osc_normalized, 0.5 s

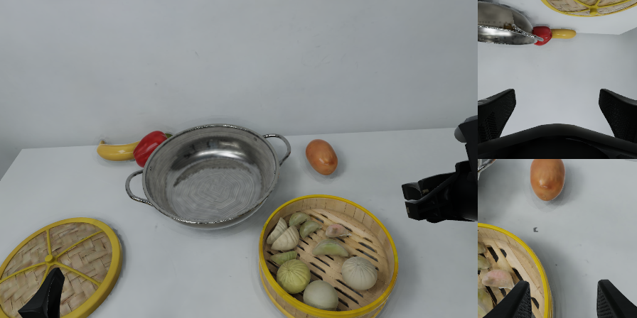R 312 -223 187, 72 19 -67, 28 -96 3, 38. L 183 299 193, 98 4 -20, -4 100 -3, 100. Camera 9 7 551, 72 5 -70, 1 -100 -7

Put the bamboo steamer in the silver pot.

[0.178, 0.166, -0.393, -0.059, 0.313, 0.078, 0.33, 0.000, 0.000, 0.000, 0.000, 0.000, 0.000, -1.00]
